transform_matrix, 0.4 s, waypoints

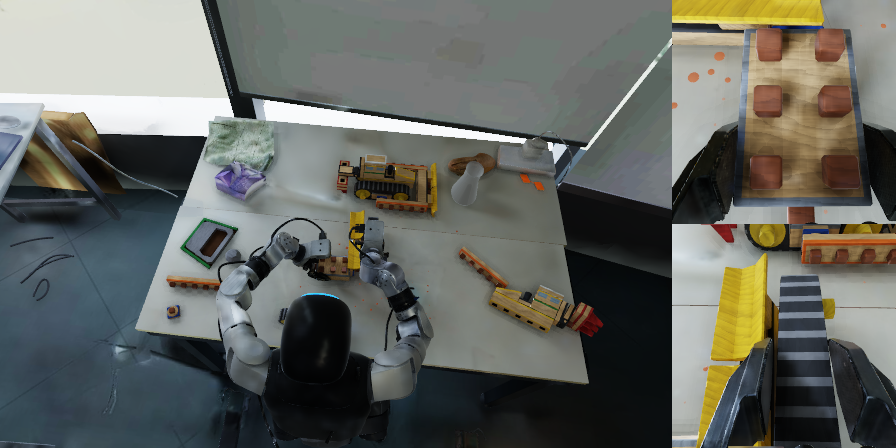R 416 -107 81, 84 -3 -55, -3 -100 1, 31. L 337 13 26, -1 -71 -70, -100 0 2, 63. Camera -153 -39 1107, 51 3 -86, 7 -100 0
right matrix: 0.548 -0.033 0.836 0.416 -0.012 -0.999 -0.031 -0.107 0.836 0.007 -0.548 0.081; gripper: 0.031
left matrix: 0.015 -1.000 -0.010 0.337 -0.700 -0.003 -0.715 0.013 0.714 0.017 -0.699 0.026; gripper: 0.063

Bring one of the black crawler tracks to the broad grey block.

right matrix: 0.515 -0.002 0.857 0.371 0.005 -1.000 -0.005 -0.101 0.857 0.006 -0.515 0.078; gripper: 0.000
left matrix: 0.015 -1.000 -0.011 0.337 -0.700 -0.003 -0.714 0.013 0.714 0.018 -0.700 0.026; gripper: 0.023
